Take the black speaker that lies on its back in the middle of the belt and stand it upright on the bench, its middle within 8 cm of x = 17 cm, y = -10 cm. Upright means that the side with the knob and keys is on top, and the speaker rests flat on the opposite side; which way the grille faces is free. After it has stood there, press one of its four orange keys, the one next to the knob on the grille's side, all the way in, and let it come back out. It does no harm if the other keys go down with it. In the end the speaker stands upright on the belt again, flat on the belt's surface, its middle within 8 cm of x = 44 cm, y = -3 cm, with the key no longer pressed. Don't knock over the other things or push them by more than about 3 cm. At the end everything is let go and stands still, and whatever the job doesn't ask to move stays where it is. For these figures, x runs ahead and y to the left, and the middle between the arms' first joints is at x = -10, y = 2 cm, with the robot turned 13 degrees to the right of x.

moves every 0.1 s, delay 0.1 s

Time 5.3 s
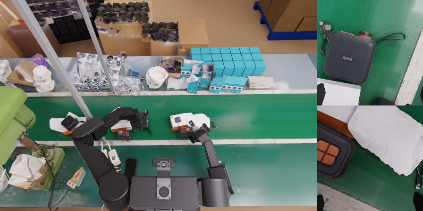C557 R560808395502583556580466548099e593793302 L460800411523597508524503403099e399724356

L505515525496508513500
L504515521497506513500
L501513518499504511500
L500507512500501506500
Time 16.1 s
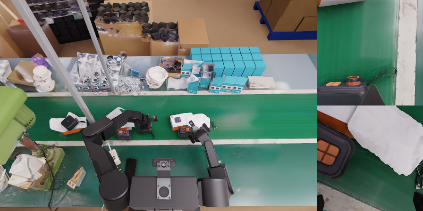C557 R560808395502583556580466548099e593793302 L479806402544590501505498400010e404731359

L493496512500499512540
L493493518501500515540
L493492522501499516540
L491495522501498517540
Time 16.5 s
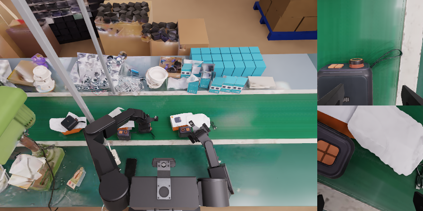C557 R560808395502583556580466548099e593793302 L475807404527596499505498400067e408729362

L490498521501498516524
L492498518501498513510
L494497516501498510500
L497494513501498505500
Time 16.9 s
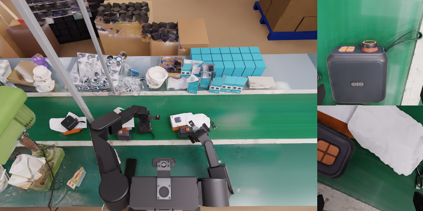C557 R560808395502583556580466548099e593793302 L471809409504600499507498400099e415727366

L499495511502498503500
L498497511502499504500
L499499510501500505500
L500500511501499505500
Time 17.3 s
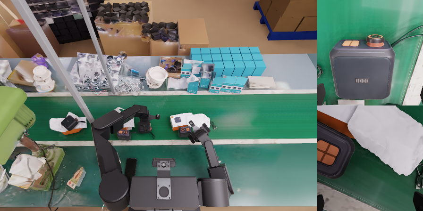C557 R560808395502583556580466548099e593793302 L470810410500600499509499400099e418726367

L498500511501499504500
L498498509501499503500
L498497508
L501496506
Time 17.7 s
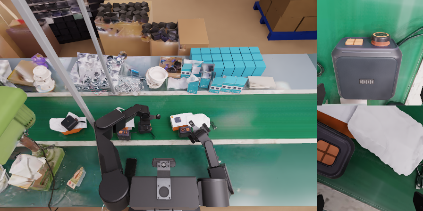C557 R560808395502583556580466548099e593793302 L469811411495600498510499401099e421727368

L502496506
L502496505
L501495505
L501495505
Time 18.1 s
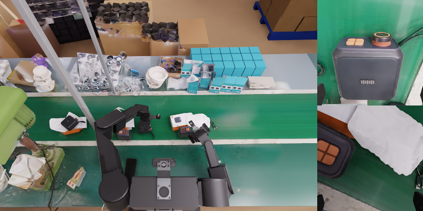C557 R560808395502583556580466548099e593793302 L469811412495600498510499400099e421727368

L500495505
L500497503
hold
hold
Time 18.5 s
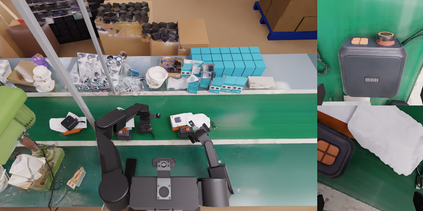C557 R560808395502583556580466548099e593793302 L469810413495600499510500401099e422726369

hold
L501507501
L501514501
L500521499
L499527496
L498532492
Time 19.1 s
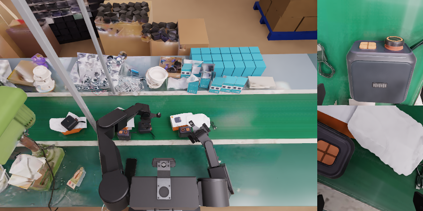C557 R560808395502583556580466548099e593793302 L470813416495600502510502401099e424727369

L497530491498500502500
L498524493
L499516494
L498515494
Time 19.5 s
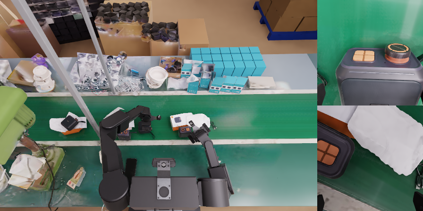C557 R560808395502583556580466548099e593793302 L470819415494600501509502400100e426731369

L497517494
L497520493
L496523493
L494524492497499501500
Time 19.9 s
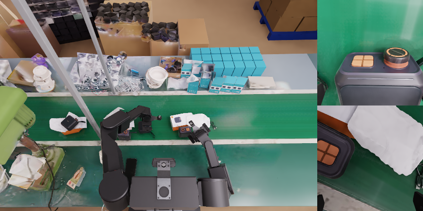C557 R560808395502583556580466548099e593793302 L471821415495600502508502400101e428732370

L492523493498498502500
L495515494
L499509493
L500509493
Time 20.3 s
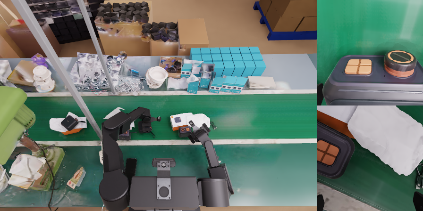C557 R560808395502583556580466548099e593793302 L469825415494600501510502401101e429734369

L500509493
L500509493
L499509493
L500507494
L500504496
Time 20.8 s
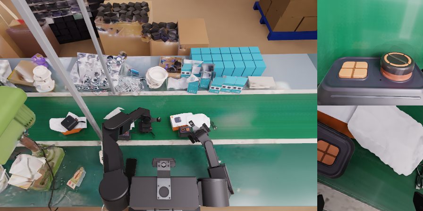C557 R560808395502583556580466548099e593793302 L469826414494600500510501400101e429734369

hold
hold
hold
L500500499499500499460
L500500499499500500460
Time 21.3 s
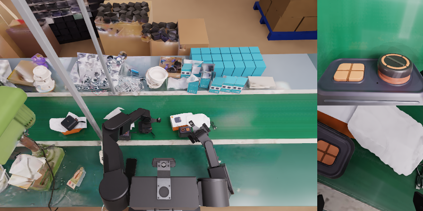C557 R560808395502583556580466548099e593793302 L469827414494600500510501400095e429735369

L499500500500500500460
L500500501500500500460
L499500500500500500460
hold
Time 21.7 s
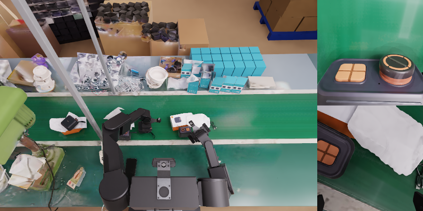C557 R560808395502583556580466548099e593793302 L469827413494600500510500400089e427735369

hold
L502486499500500497490
L504473498500500494490
L510458493502501488490
L514446493504502483490
L520448489504503480490
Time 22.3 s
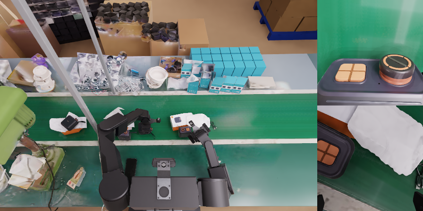C557 R560808395502583556580466548099e593793302 L471821409503600498510498401089e421733367

L523459485504503480490
L526471477503504480490
L525477474502504480490
L522485471501504481490
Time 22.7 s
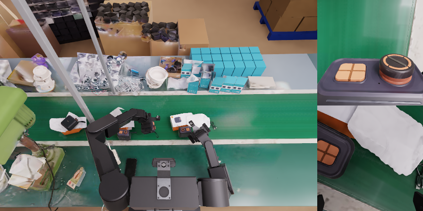C557 R560808395502583556580466548099e593793302 L481806403535594503507500400089e407730361

L520491470501504482490
L520490471501503482490
L520488473502503481490
L520489473502503481490
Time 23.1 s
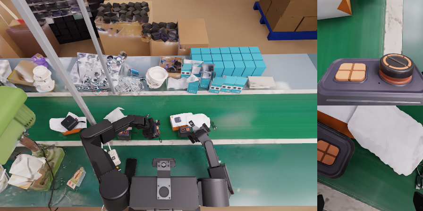C557 R560808395502583556580466548099e593793302 L489804392558581502504500400089e400736356

L519492473501502482490
L520493474501503482490
L520492474501503481490
L519494475500503481490
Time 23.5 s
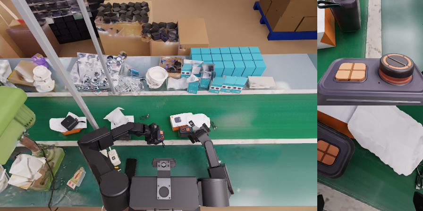C557 R560808395502583556580466548099e593793302 L496804383575566501502500400089e397743351

L517495475500502482490
L517497477500502482490
L518496475500503481490
L519498477500502482490
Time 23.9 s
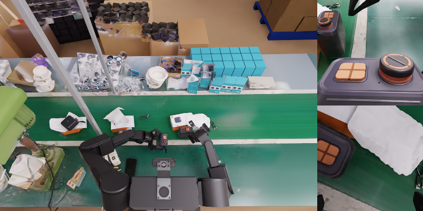C557 R560808395502583556580466548099e593793302 L503804373591540499498500400089e397753345

L521500477500502482490
L521503479500502483490
L518506485499501486490
L511508492499500490490
